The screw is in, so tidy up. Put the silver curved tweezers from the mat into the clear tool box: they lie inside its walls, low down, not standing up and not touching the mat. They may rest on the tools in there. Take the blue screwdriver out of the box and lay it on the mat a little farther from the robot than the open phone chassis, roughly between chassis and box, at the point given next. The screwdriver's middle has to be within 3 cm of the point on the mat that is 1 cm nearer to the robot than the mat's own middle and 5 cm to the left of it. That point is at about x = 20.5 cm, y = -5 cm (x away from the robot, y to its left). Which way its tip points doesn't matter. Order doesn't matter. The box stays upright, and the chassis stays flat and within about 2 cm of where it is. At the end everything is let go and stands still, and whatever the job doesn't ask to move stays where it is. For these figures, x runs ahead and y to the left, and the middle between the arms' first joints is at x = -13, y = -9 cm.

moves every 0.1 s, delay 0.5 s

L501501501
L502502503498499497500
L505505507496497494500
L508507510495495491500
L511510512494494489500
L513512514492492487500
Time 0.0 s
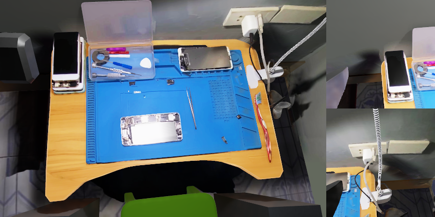C573 R590586304495564577600501505087 L438588301500565576600499501086

L516516516489490486500
L518518518488489485500
L520520518487487485500
L523523518487486485500
L524526517486484485500
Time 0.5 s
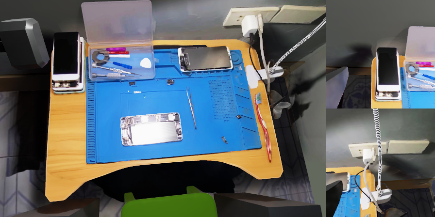C573 R590586304495564577600501505087 L441592305503571570599487509086

L525529516484483486500
L526530515484482487500
L527532513484482489500
L528534511484481490500
L527534509484481492500
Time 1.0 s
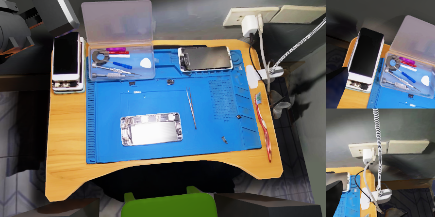C573 R590586304495564577600501505087 L452603313508584554588468536086

L526534506485481494500
L524533504486482495500
L523532502487483496500
L521529501488484498500
L518526500490486499500
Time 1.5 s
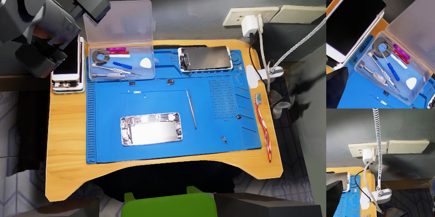C573 R590586304495564577600501505087 L463617319510594534568469567086

L516523499492488500500
L512519498493490500500
L509513498495492501500
L505507499497495500500
L502502500
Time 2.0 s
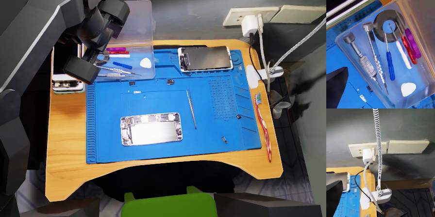C573 R590586304495564577600501505087 L476635320508599512539486591086

hold
hold
hold
hold
L501503502500500501460
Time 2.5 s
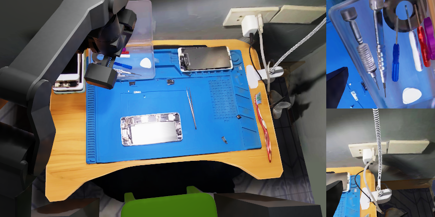C573 R590586304495564577600501505087 L481642319506600504526495596086

L501505504499500502460
L501506504499499503460
L501506504499499503461
L501507503499499503483
L501507503499499502493
L501506503499499502507
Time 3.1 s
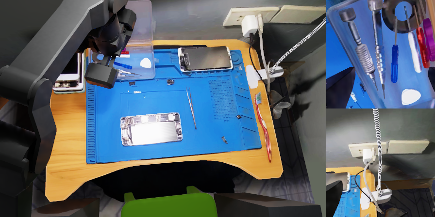C573 R590586304495564577600501505087 L481643320506600504526495596061

L500507502499499502500
L500507501
L500508501
L500508501
L500506500
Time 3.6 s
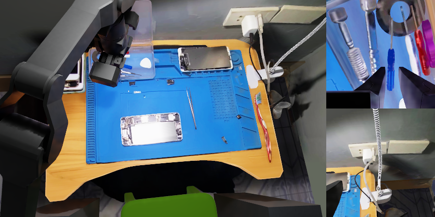C573 R590586304495564577600501505087 L482646321501600502525498597013

L500504500
L500504500
L500502500500500501494
L500501500500500501494
hold
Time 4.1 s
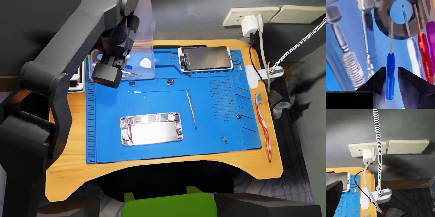C573 R590586304495564577600501505087 L482650321500600501524499597011

L500499500
L500496500
L499495500
L500491500501500501500
L501487500503500501500
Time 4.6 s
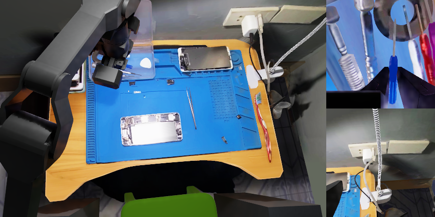C573 R590586304495564577600501505087 L482651321499600501524500597006

L501485500503500502500
L502485500503500502500
L502485499503500502500
L502487499503500502500
L501491500
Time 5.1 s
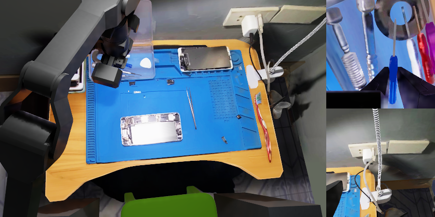C573 R590586304495564577600501505087 L481649321499600501524499597006

L501496500
hold
hold
hold
hold
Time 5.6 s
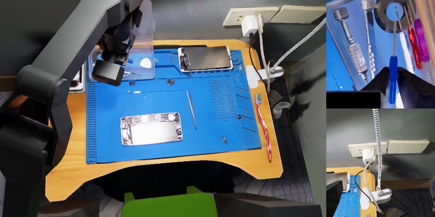C573 R590586304495564577600501505087 L482642321495600506525495597006

hold
L518501486498500499500
L554506451494502497500
L576508419490503497500
L562507424491503498500
L527503463496501500500
L503500493
L498499502
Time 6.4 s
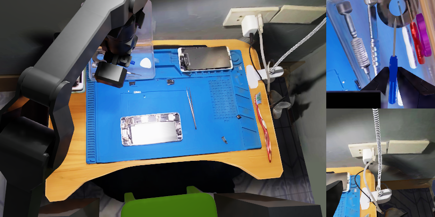C573 R590586304495564577600501505087 L487642317495600505525497597006

hold
hold
hold
hold
L501506499
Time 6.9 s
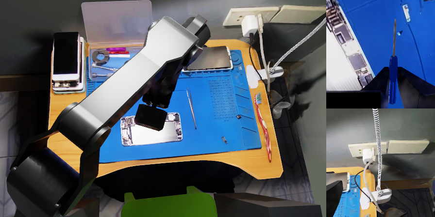C573 R590586304495564577600501505087 L506644295497600496527505596006

L501511499499500500500
L500514499
L500513500498500500500
L500511500
L500510500
L500509500
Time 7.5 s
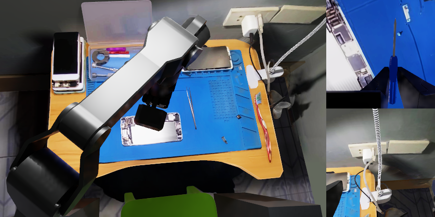C573 R590586304495564577600501505087 L506645295496600496527505596006

L500507500
L500503500500500500509
L500500500500500500509
L500499500500500500506
L500499500
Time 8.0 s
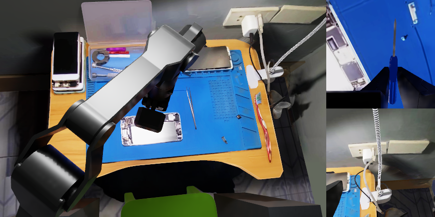C573 R590586304495564577600501505087 L506651295496600494527506596006

L501497500
L500495500
L498494500499507499530
L496491501499513497530
L495490502499517496519
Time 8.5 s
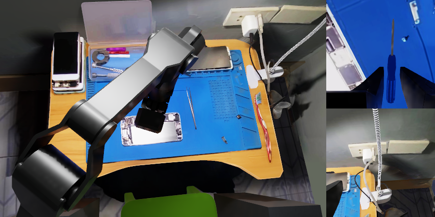C573 R590586304495564577600501505087 L506652295496600495527506596015

L494491502499517496500
L493492501498517496500
L493492501498517496500
L493492501498517496500
L493491501499517496500
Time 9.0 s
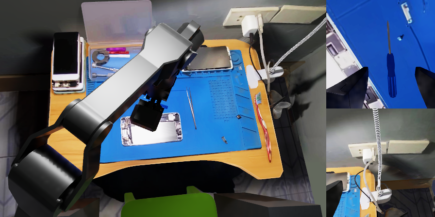C573 R590586304495564577600501505087 L505650295498600494536507593046

L496494501499510498500
L499498500500503500500
hold
hold
hold
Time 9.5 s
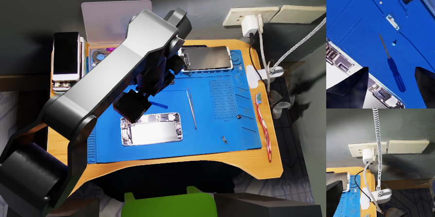C573 R590586304495564577600501505087 L502645296504599490564505577046

hold
L508499500502506500500
L529498499507520501500
L553496496513535503500
L567494491516543504500
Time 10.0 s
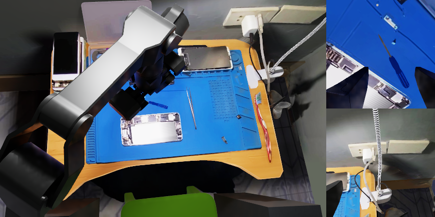C573 R590586304495564577600501505087 L502644296505599489568505573046

L565493486515540504500
L544496488511527503500
L518499495505512501500
L502501500
hold
hold
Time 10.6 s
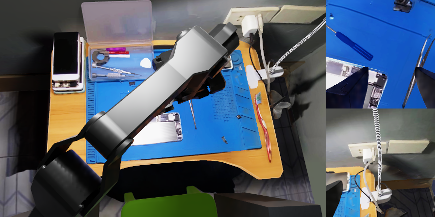C573 R590586304495564577600501505087 L522642293501600504594498533046

hold
hold
hold
hold
hold
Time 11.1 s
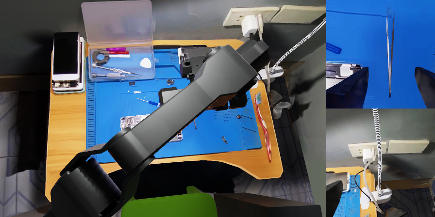C573 R590586304495564577600501505087 L530642291501599511599498516046

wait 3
L501505500498500500470
L501508502497499499470
L501511502497499500484
L500512502497500500505
L501511502497500499500
L500512501496500499500
L500511501
L501510501
L500508501
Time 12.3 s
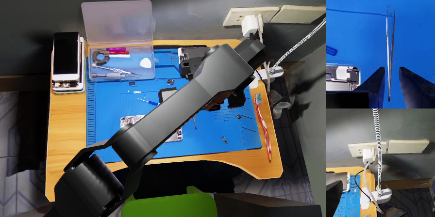C573 R590586304495564577600501505087 L530645292501600507599498517016

L501506500
L500505500
L500503500
L500502500500500501485
L500500500500500500485
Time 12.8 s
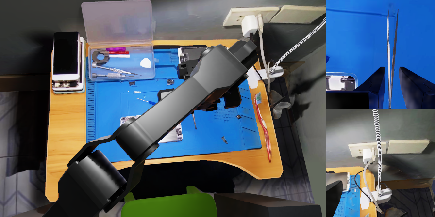C573 R590586304495564577600501505087 L530650292502600503599497517014

L500499501501499500495
hold
L500497500
L500494500
L500492500
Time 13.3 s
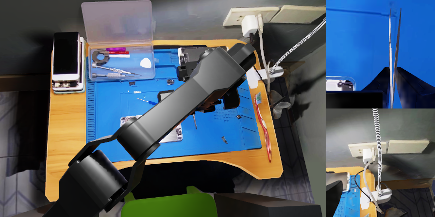C573 R590586304495564577600501505087 L530652292502600503599497517005

L499490500
L499490499
L498489499
L497490498
L497490498
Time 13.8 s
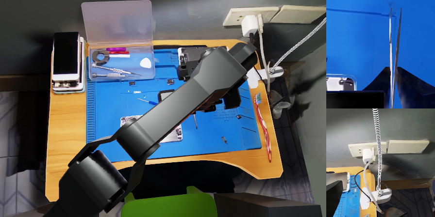C573 R590586304495564577600501505087 L530651292502600504599497517004

L497490498
L496490497
L498495498
L499498499
hold
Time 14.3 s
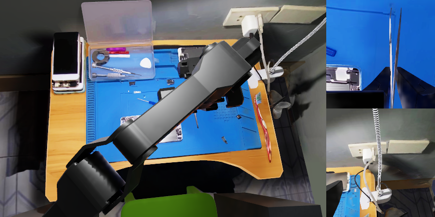C573 R590586304495564577600501505087 L530646292502600504599498517004

hold
L498501502500498500496
L493501508500493500496
L486500516500485499496
L479499523501478499496
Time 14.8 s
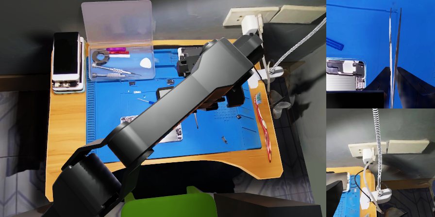C573 R590586304495564577600501505087 L529643291502600504599497517004

L472500528501472499496
L466499531501468499496
L461499533502464499496
L459498533502462498496
L457499531502462498496
L457498529502463498496
